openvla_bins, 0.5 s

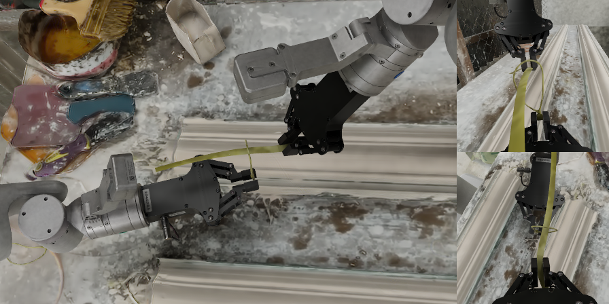R 74 -11 743, -43 51 74, -34 -86 39, 7. L 25 36 801, 97 -23 -2, 21 91 -37, 8. Camera 866, -20 -33 -92

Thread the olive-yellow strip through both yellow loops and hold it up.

128 128 128 128 128 128 11 130 128 128 128 128 128 20
